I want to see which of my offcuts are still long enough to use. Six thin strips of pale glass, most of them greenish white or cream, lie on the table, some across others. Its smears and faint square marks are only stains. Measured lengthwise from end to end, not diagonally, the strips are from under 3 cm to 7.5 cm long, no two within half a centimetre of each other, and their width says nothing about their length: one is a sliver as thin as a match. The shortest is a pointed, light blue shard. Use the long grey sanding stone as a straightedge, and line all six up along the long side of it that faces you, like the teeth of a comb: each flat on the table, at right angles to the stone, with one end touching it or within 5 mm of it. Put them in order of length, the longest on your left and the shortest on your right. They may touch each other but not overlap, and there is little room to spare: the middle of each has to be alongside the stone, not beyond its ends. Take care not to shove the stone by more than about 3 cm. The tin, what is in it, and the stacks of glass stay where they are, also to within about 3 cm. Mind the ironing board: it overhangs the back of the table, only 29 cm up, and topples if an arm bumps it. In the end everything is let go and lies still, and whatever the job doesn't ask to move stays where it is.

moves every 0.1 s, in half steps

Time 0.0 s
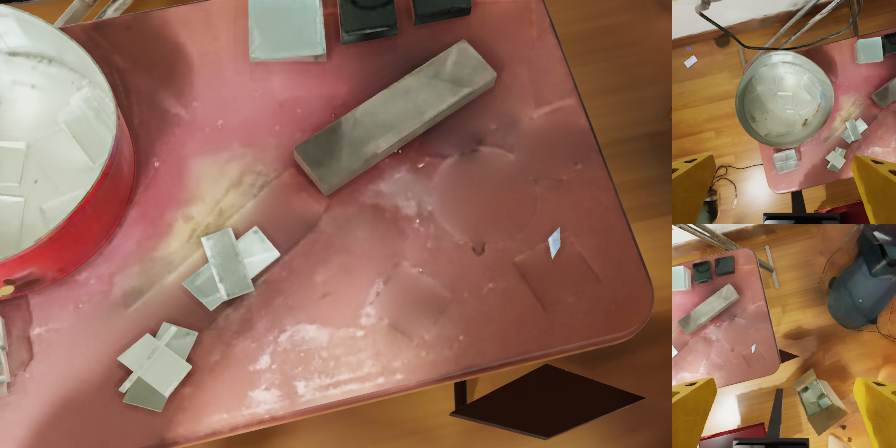C566 R567602319499588548600501501094 L430602318500588547600500501094

R487512501496498501495
R473524502491498502495
R460538494492498500490
R456546487496500499490
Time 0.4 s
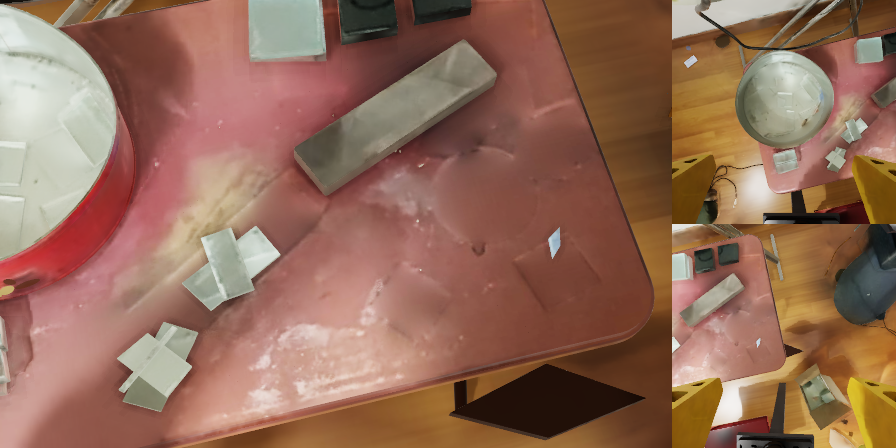C566 R562608318497590543600502503084 L430602318500588547600500501094

R461556490496504499490
R467556493496504499490
R474552499496506499490
R475558503492504498490
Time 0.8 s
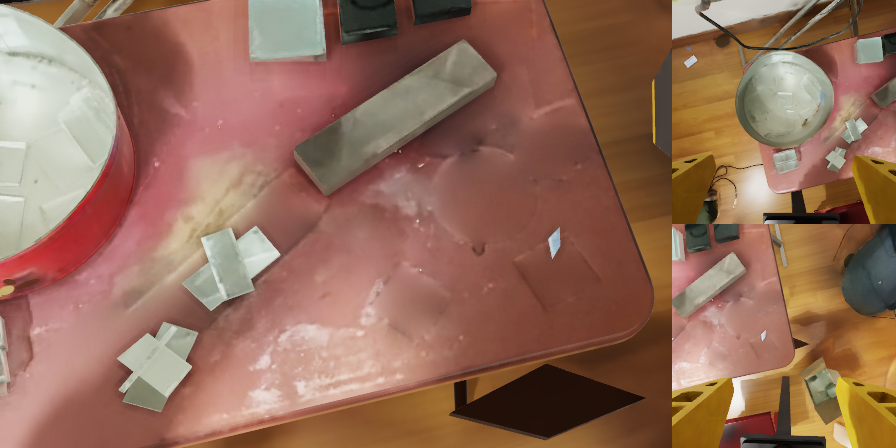C566 R557619317497593537600502503068 L430602318500588547600500501094

R474560507490504498490
R473568511488504499490
R481548510490504500490
R480554508488502499490
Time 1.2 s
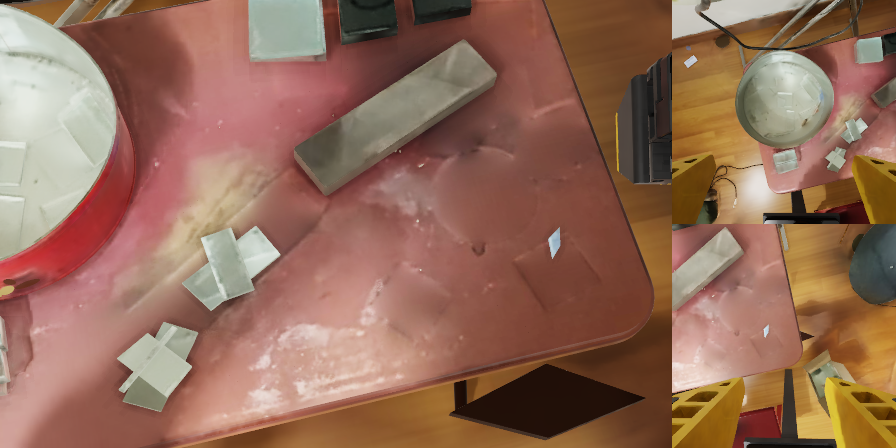C566 R553629318498595530600502502053 L430602318500588547600500501094

R475560511490502500490
R467576509486500499490
R465582509484502499490
R465580509486502499490
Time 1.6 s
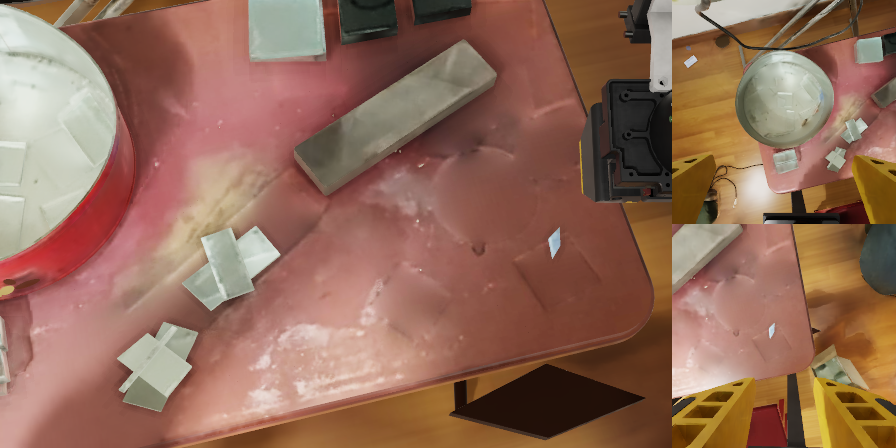C566 R549642319498597522600502502037 L430602318500588547600500501094

R470568508488502498490
R470568506488502498490
R470564508488502498490
R472562506488502498494
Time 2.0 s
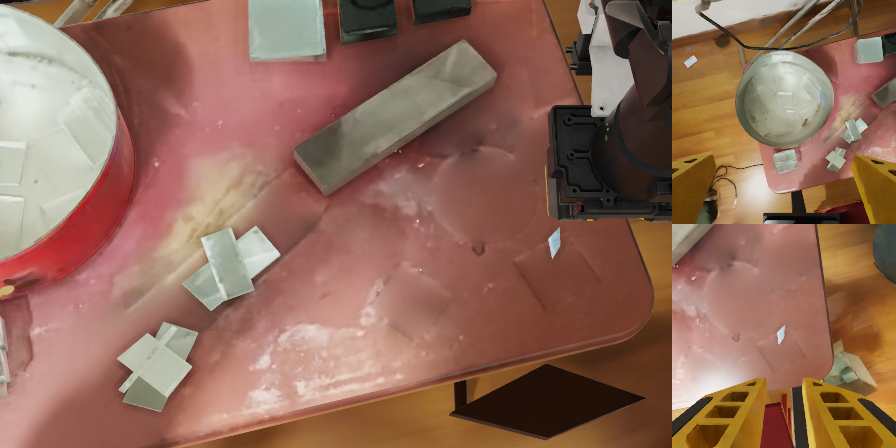C566 R544654320499599515600501502023 L430602318500588547600500501094

R480540506494502499500
R481524512494502499500
R478516518494502501500
R484518519494502501500
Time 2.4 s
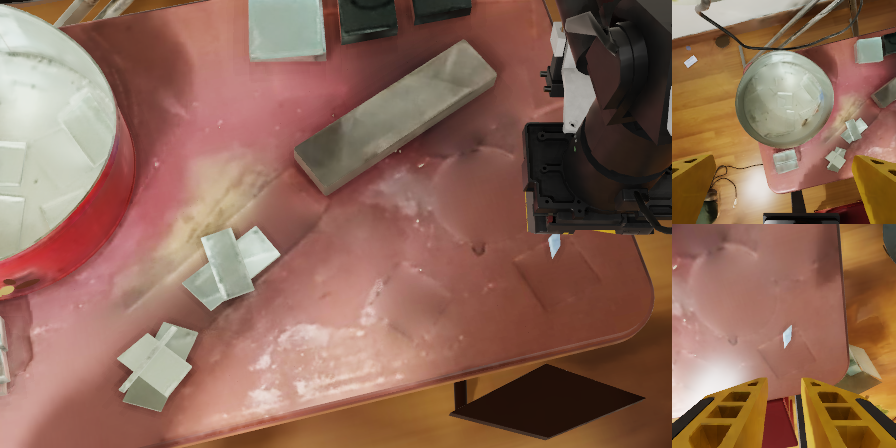C566 R542661319500600507600500500022 L430602318500588547600500501094

R492510521
R496502520504500501500
R498502520
R501508515502500500500
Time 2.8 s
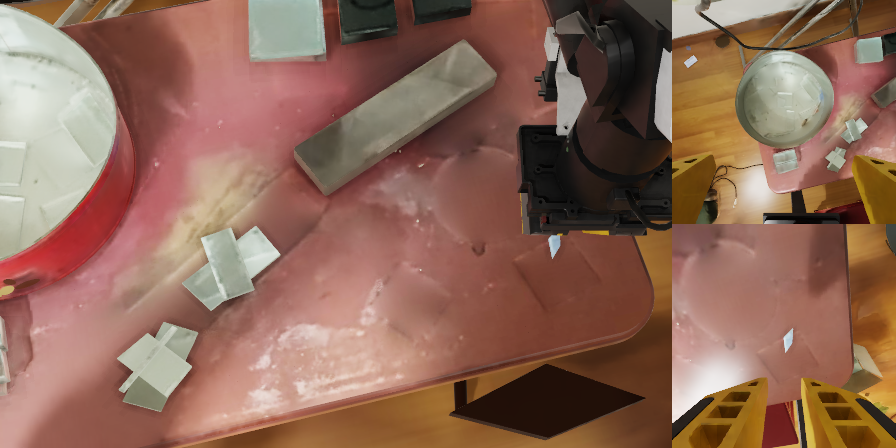C566 R542662320500600506600500500022 L430602318500588547600500501094

R501512513
R504514509500500500500
R505514505
R505510503
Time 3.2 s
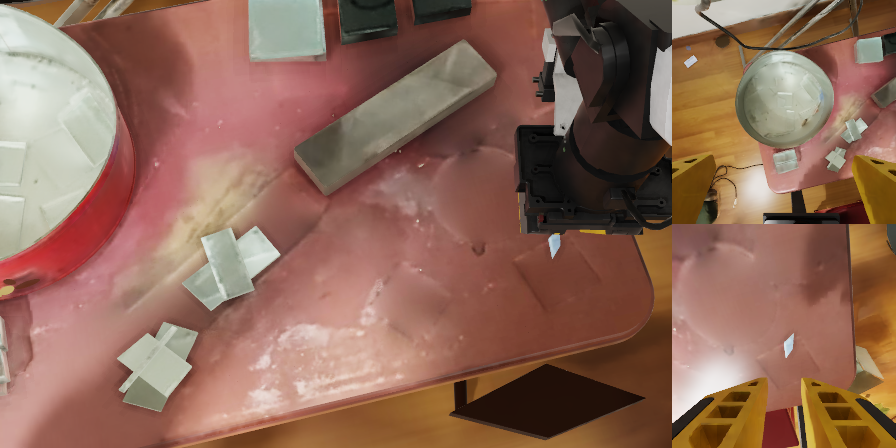C566 R542664321501600506600499500022 L430602318500588547600500501094

R503506505
R503504505
R503504505
R503504505
R503504507
R503504507
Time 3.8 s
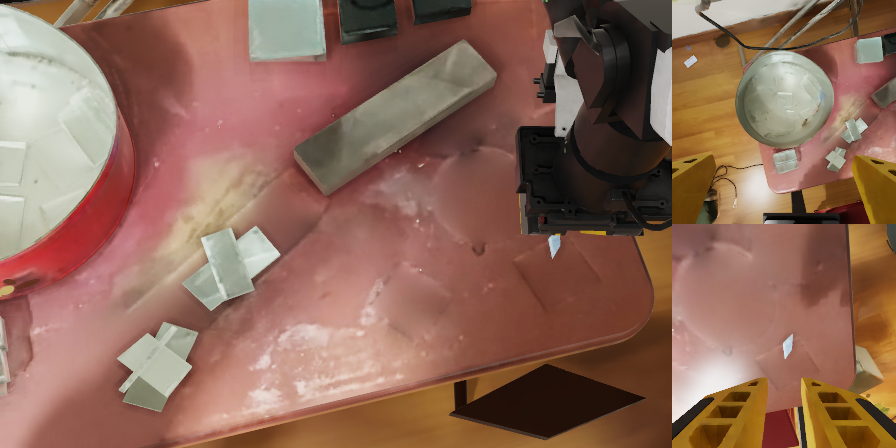C566 R542664321501600506600499500022 L430602318500588547600500501094

R501504504
R501502504
R501502504
R501502504
R501502504
R501502504
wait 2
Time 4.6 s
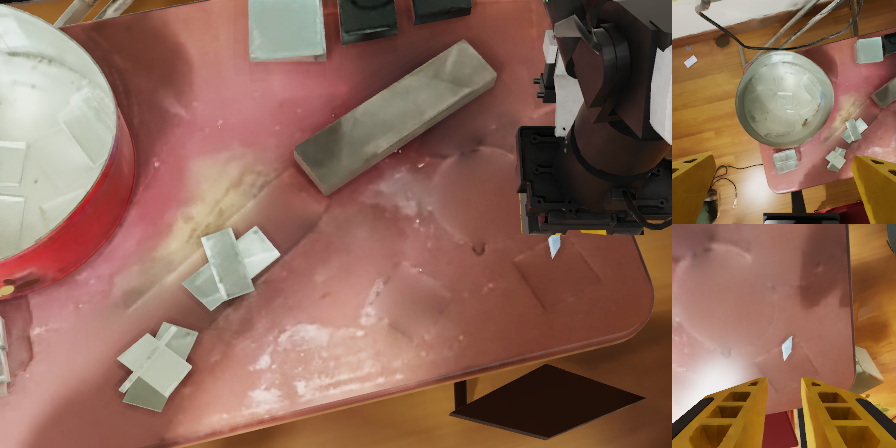C566 R542665321501600506600499500022 L430602318500588547600500501094

hold
hold
R502518502500504502500
R502532502500508502500
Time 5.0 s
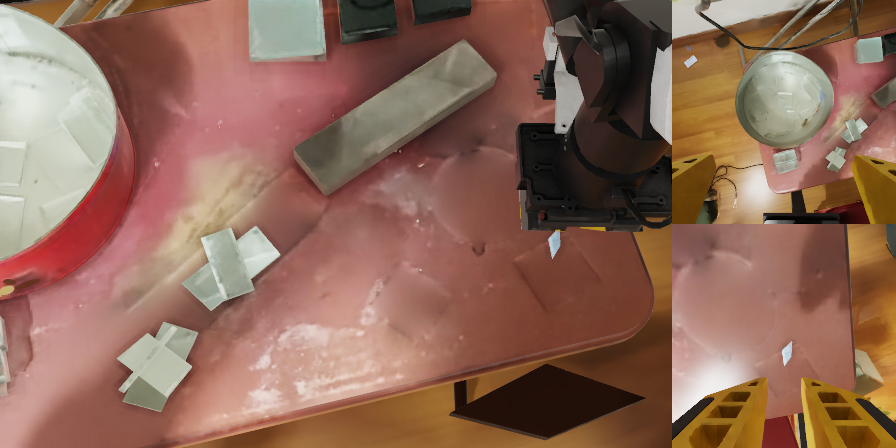C566 R543666322500600507600500500022 L430602318500588547600500501094

R501542496496510501500
R500538490496510501500
R499530494498510502500
R501522494498510502500
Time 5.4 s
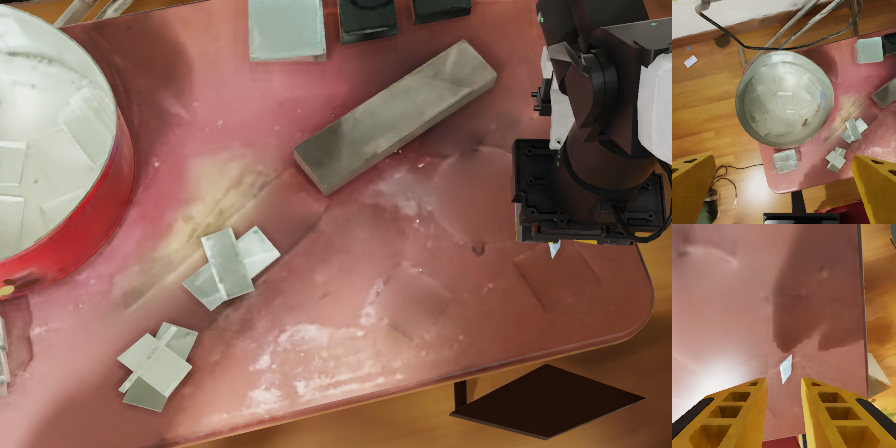C566 R543672322500600506600500497022 L430602318500588547600500501094

R501520494498510502500
R501520494498510500500
R499514494498508500500
R499514494498504500500
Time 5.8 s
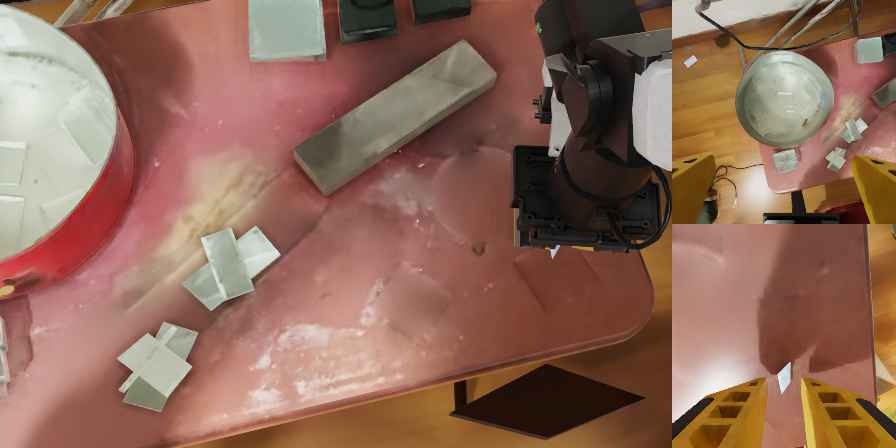C566 R543674322500600506600500495022 L430602318500588547600500501094

R499516496498500500500
R499514496
R499508494
R499502496
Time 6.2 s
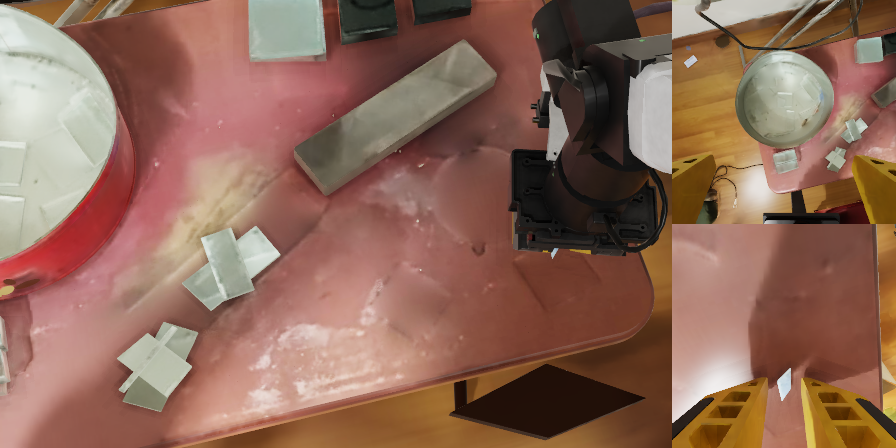C566 R543676322501600506600500495022 L430602318500588547600500501094

R499502496
R499502496
R499502496
R499502496
R499502496
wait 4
R500500500500500500495
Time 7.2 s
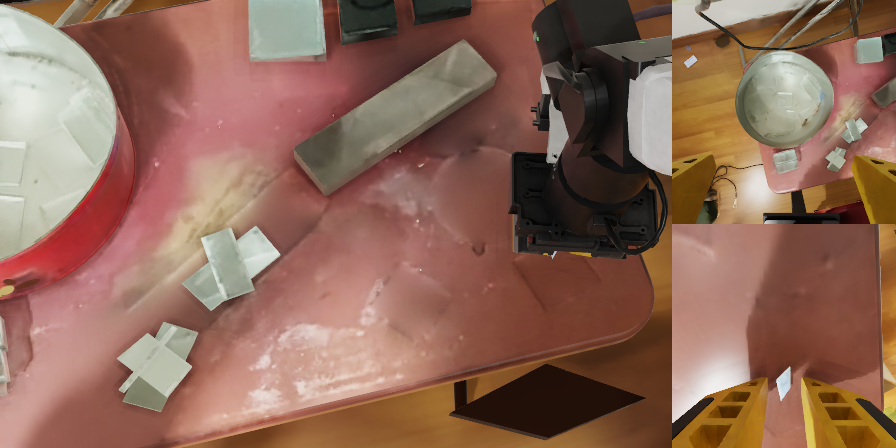C566 R543676322501600505600500495021 L430602318500588547600500501094

R500500500500500500495
R500500500500500500491
R500498500500500500492
R500500500500500500493
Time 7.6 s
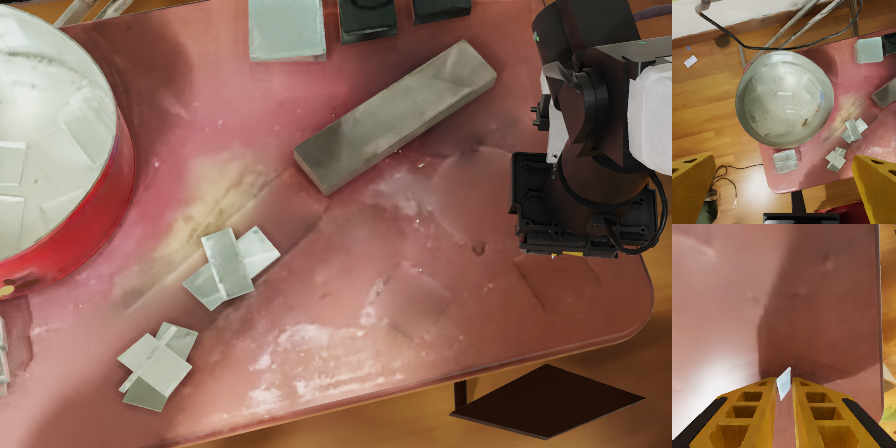C566 R543676322501600505600500495009 L430602318500588547600500501094

R500500500500500500495
R500498500500500500495
R500500500500500500495
R500500500500500500495
R498470510512500502505
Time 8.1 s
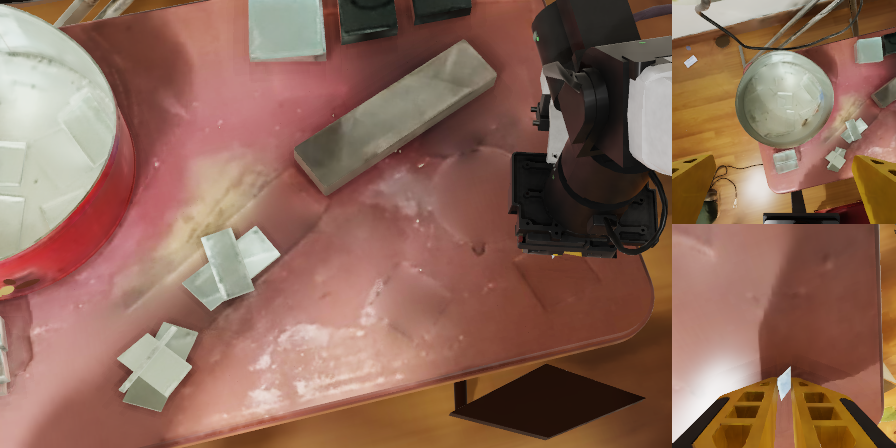C566 R543676322501600505600500495008 L430602318500588547600500501094

R495442522523500505500
R494414529518490504500
R490396537508478502500
R482420564500464500500
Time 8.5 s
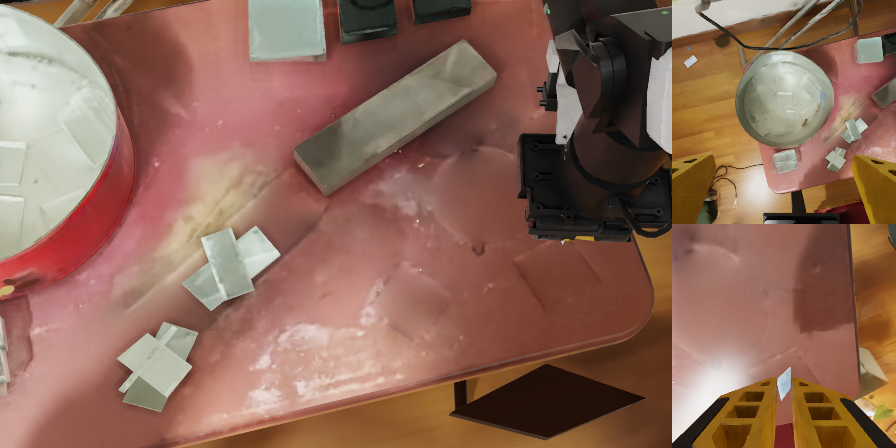C566 R543666323501600506600500500008 L430602318500588547600500501094

R474446595500454502500
R469480598498448502500
R466492593498446502500
R470486575503456505500
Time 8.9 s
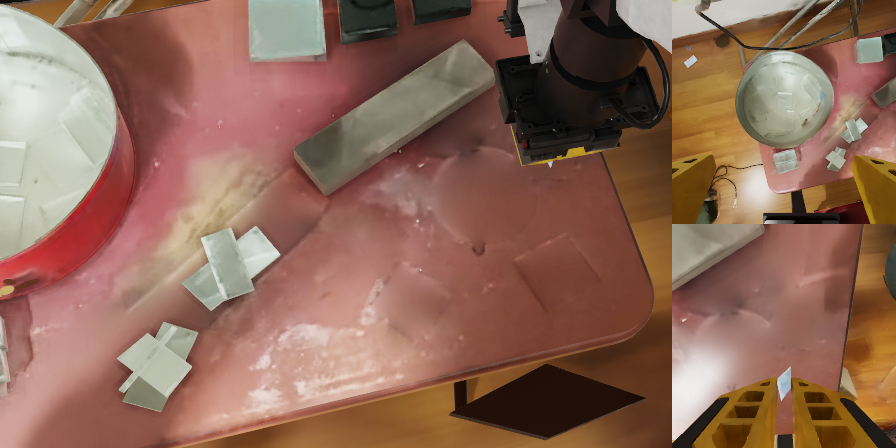C566 R540664337501600503598499521008 L430602318500588547600500501094

R465482576505456505500
R461482576503454505500
R463486570503458505500
R466502556503456505500
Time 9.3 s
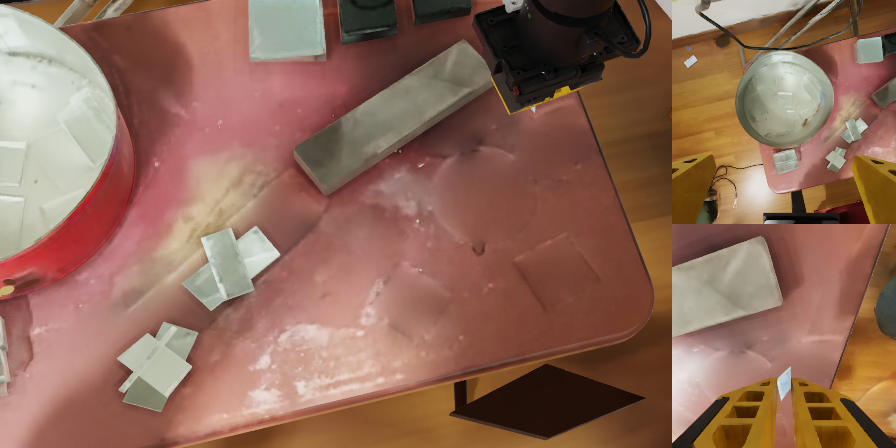C566 R537664349500600503592499539008 L430602318500588547600500501094

R469510542503456505500
R473512533503458505500
R477512520501468504500
R483508515503476505500
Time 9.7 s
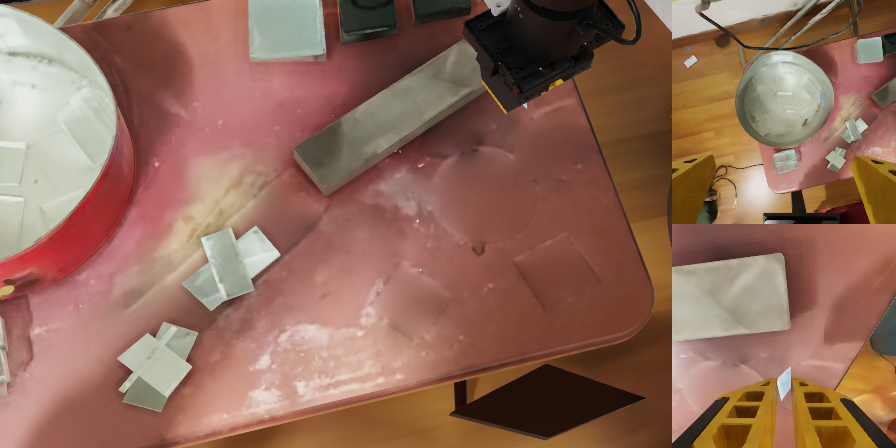C566 R537668351500600501585500553008 L430602318500588547600500501094

R483506515503482505500
R486508509501486504500
R489514506499488506500
R489514504501490506500
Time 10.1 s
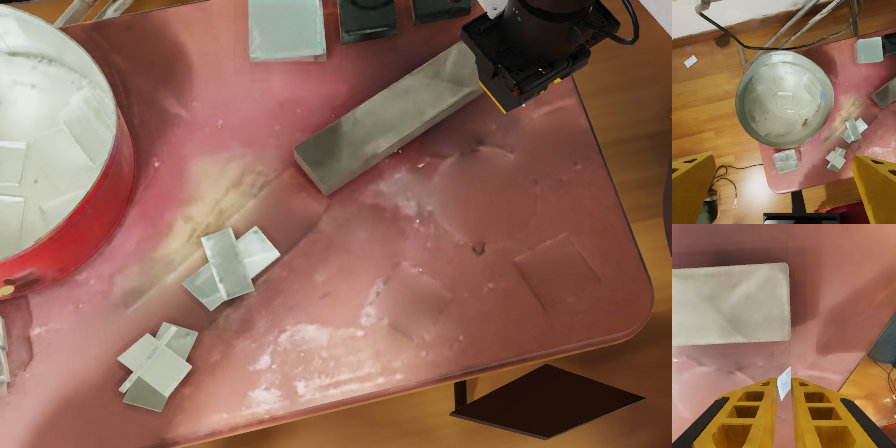C566 R536670353499600502582499557008 L430602318500588547600500501094

R492516500499490506500
R493516494497492503500
R493512494497494503500
R493508496497496503500
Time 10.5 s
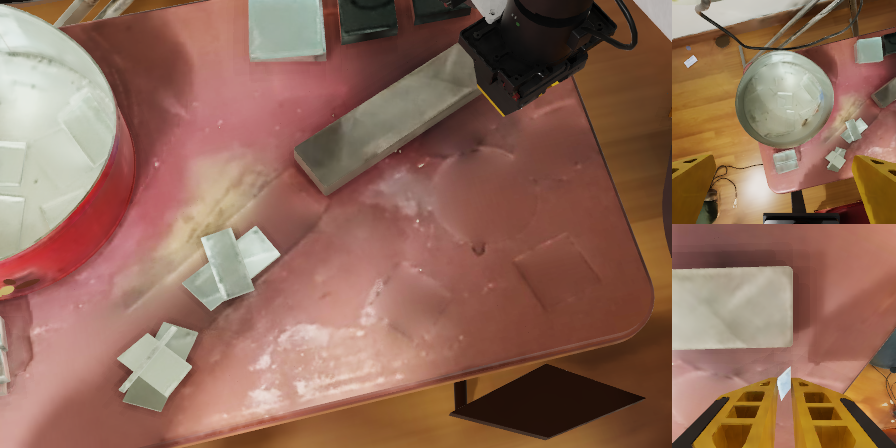C566 R536671353499600503581499559008 L430602318500588547600500501094

R495506497
R494504499
R494506499
R494506499
R494506499
R492506498
R492504498
R494504499
R494502499
R494502499
R494502499
R494502499
R494502499
